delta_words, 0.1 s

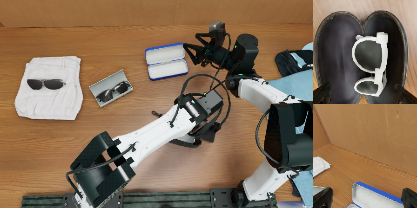R 124 590 453, -76 14 64, 65 23 72, 68. L 100 715 174, 6 100 8, -28 9 -96, 61. Camera 801, 0 94 35, 100 0 0

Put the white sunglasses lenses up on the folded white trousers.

R right 0 tipaway 0 open 1 L right 6 up 1 near 7 tipnear 1 tipright 1 open 1
